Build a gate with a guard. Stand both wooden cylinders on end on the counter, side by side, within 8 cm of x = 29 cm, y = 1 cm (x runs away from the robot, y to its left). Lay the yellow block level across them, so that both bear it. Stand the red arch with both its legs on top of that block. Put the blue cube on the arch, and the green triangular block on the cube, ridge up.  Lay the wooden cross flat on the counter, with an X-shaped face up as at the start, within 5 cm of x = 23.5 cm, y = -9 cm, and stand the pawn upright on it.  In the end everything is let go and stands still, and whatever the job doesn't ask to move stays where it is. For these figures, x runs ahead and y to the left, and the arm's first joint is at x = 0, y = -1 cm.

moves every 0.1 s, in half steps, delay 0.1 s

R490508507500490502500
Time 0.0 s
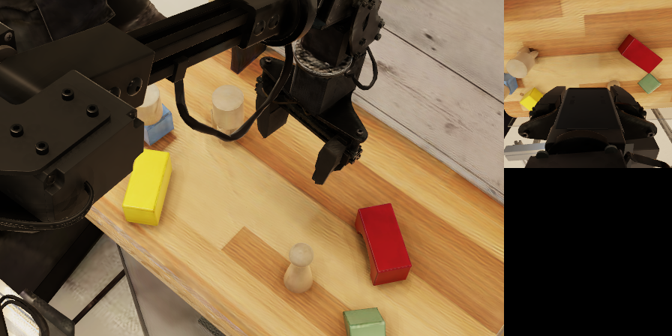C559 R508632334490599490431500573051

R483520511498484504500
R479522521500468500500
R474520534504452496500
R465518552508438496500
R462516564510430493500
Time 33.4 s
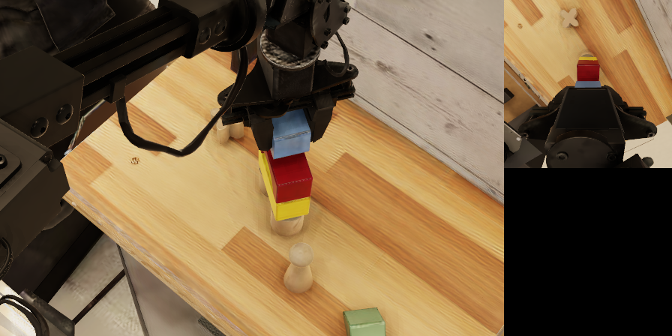C559 R505628336500600501403500477029

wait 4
R500510500
R500516498
R500520498
R498520498
R498518498
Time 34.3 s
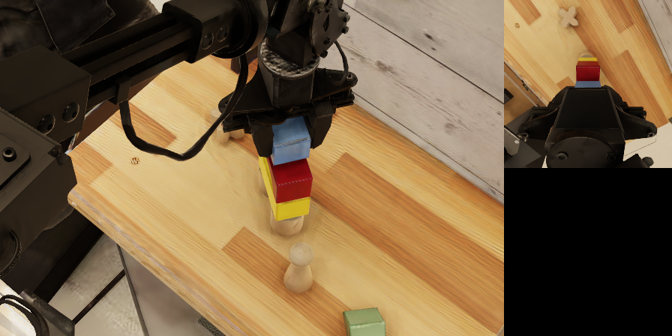C559 R505630336500600501403500477029

R500514496
R500506498500502502523
R500500500500500500523
R500500500500500500516
hold
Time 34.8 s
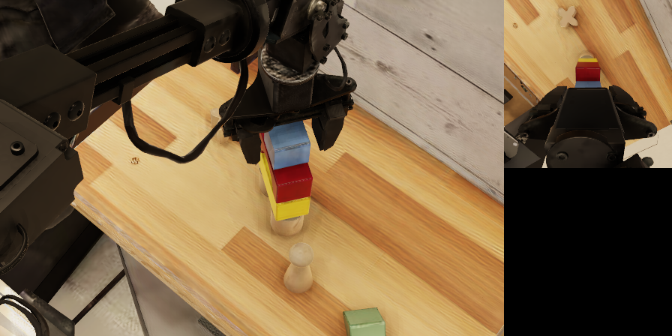C559 R505631336500600501403500477049

hold
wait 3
R502478500
R504456502502502500500
R510438493
R515424485506498498500
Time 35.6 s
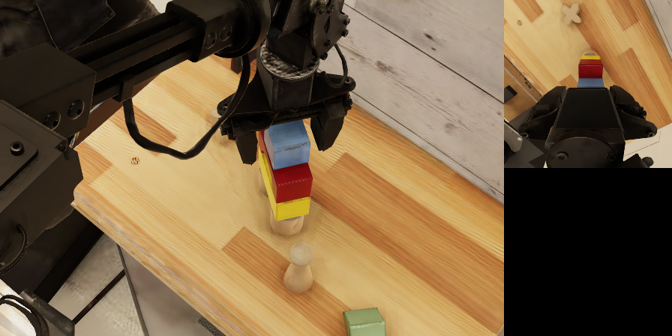C559 R505630335498600498403498477050

R527458456506502496500
R538498434504508496500
R545544411500514500500
R548574401498516502500
R544582403498516504500
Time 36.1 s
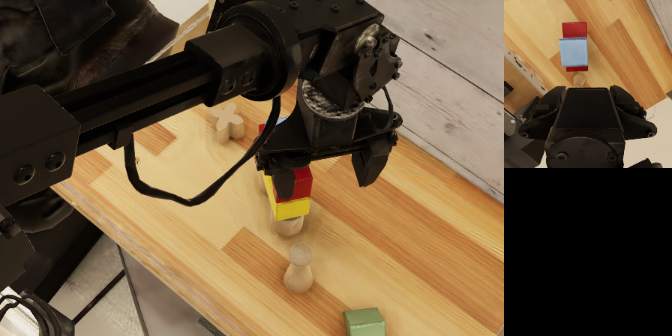C559 R513628322500600501402500482050

R543580411500516502500
R528580430498512504500
R519572445498510504500
R508554469498506504500
R501540484
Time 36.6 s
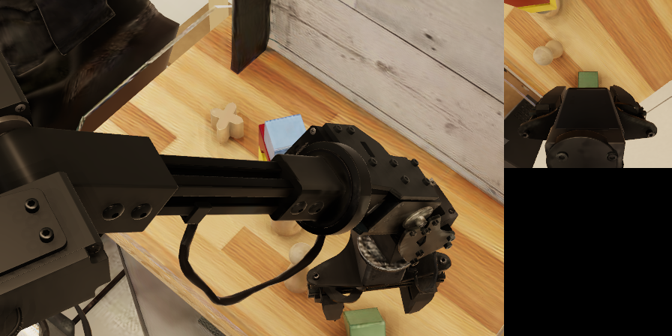C559 R521644307501600501400501490050

R500518496
R498504500
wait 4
R500510500500498500500
R498522498
R494532502500494500500
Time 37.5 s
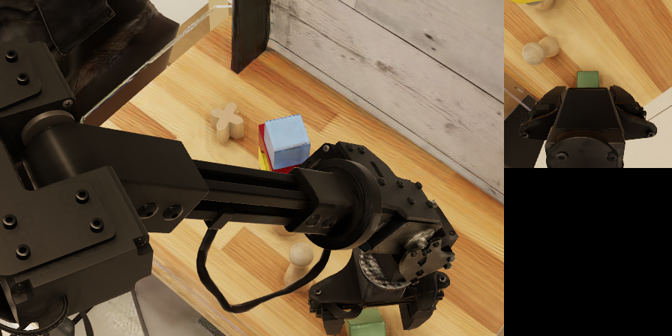C559 R522649305500600501400500492050

R488536507500492502500
R488530505498494504500
R492522500
R498510498500500500469
R500500498500500500469
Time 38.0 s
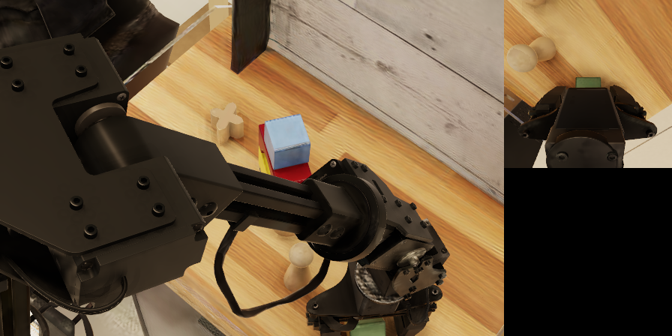C559 R521655305500600501400500491045

R500498500500500500481
R500500500500500500491
R500500500500498500491
R500500500500498500491
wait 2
R504480502500496498490
R510460501500496496490
R504430508
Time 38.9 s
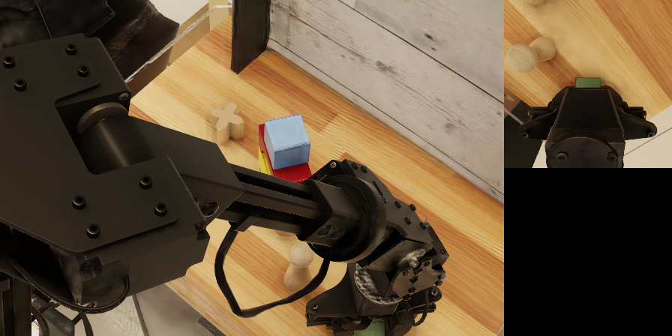C559 R521654305498600500400498490029

R501406516
R492388537502498492490
R481382555502494492490
R469392580504486492490
R457406593502484492490
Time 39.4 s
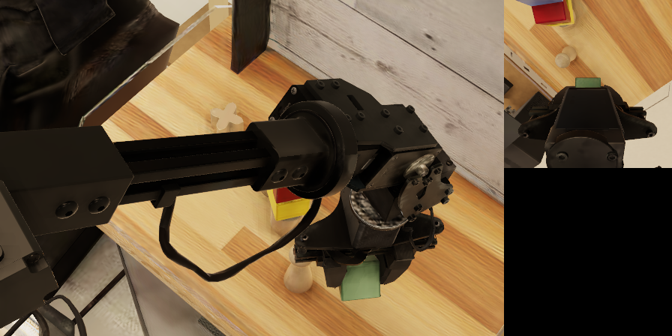C559 R517633312497600500401497489029

R451432595500482496490
R451452595498482498490
R459476579498486498490
R466494566500488498490
R478520535496494498490
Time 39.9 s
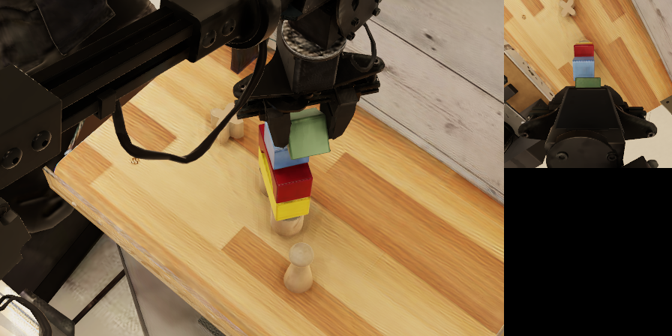C559 R507619332499600502402499478029

R489534515
R496522502
R500504498498500500490
hold
hold
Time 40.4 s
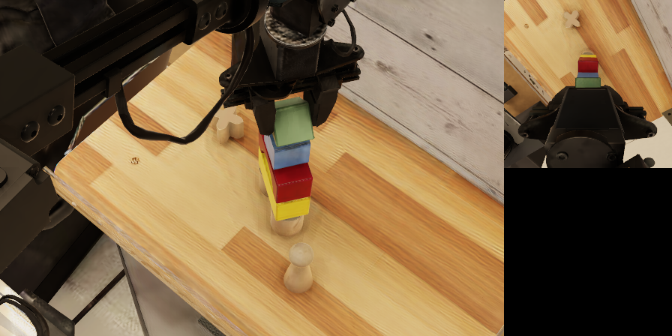C559 R505622336499600501403499476029

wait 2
R502508498
R502516498
R498520496
R498522498
R500518498
R500514498
R500504498498500500523
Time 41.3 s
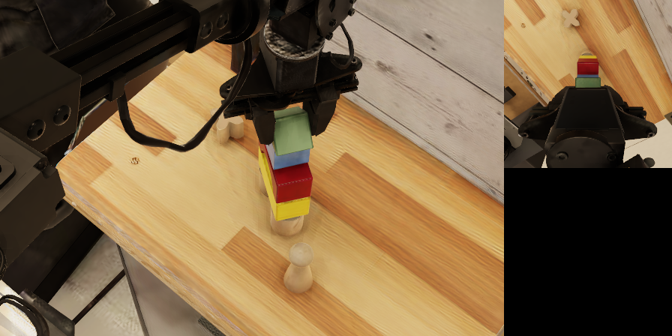C559 R506625336499600501403499476029

R500500498500500500523
R500500498500500500516
hold
hold
hold
